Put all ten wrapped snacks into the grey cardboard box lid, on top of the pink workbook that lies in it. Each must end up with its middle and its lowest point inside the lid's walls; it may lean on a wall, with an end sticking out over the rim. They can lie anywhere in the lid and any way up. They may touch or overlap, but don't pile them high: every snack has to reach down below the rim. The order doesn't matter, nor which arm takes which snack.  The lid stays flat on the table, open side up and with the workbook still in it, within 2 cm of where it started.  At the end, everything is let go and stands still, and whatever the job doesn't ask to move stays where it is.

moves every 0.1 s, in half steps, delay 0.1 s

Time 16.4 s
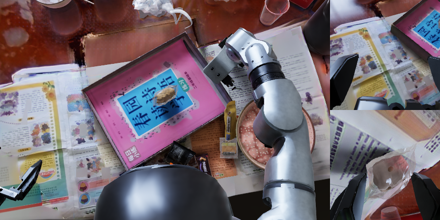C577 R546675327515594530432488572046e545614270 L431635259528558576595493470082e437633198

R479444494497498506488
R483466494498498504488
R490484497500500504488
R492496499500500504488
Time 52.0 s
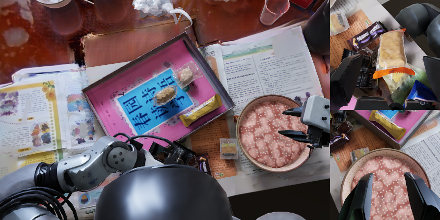C577 R558643274438575521533501594034e577578230 L505660246566570472455508411071e433629241

hold
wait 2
L510506499502506516495
L520512498505512531495
L521524492504518551494
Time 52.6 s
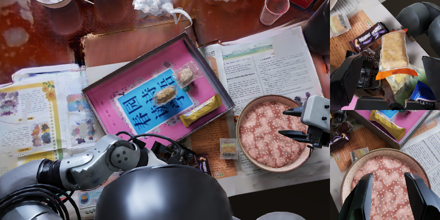C577 R558643274438575521533501594034e577578230 L507660246562573472452508413068e436629244

L509538491501516564500
L503552490499510558500
L497562492500502548500
L497562494501498528500
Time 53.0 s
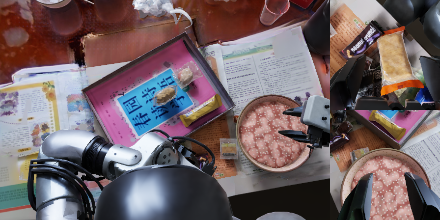C577 R558643274438575521533501594034e577578230 L511664244534588468441494420063e454628259

L502556496502498514500
L502546500501496506500
L506532499
L506518503502500500495
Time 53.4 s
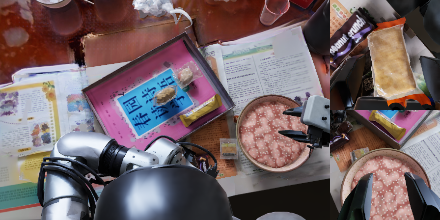C577 R558643274438575521533501594034e577578230 L511673242525591467442487419063e458631259

L504508504502500498495
L502502504502500498490
L502502502502500498490
L502502502502500500490
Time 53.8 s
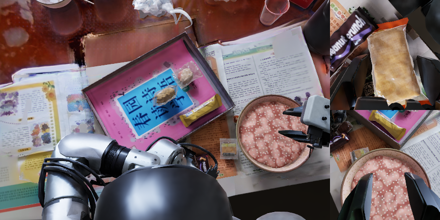C577 R558643274438575521533501594034e577578230 L512675242526591467442487420053e459631258

L502502502502500500490
L500502504502500500490
L500502504502500500490
L502502504502500500495
